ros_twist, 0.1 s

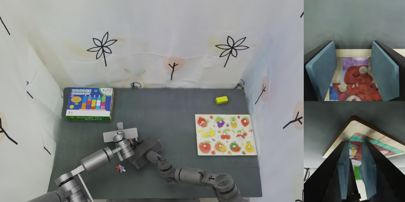R 449 85 24, 53 49 -70, -67 74 1, 13. L 514 150 22, 42 8 -91, 16 -99 -1, 37. Camera 19 -17 1295, 47 1 -88, -1 -100 -2

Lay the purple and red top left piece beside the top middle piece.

right_twist: {linear: {x: 0.000, y: 0.000, z: 0.000}, angular: {x: 0.00, y: 0.00, z: 0.00}}
right_gripper: {position: 0.014}
left_twist: {linear: {x: -0.004, y: 0.000, z: -0.010}, angular: {x: 0.00, y: 0.00, z: 0.00}}
left_gripper: {position: 0.037}
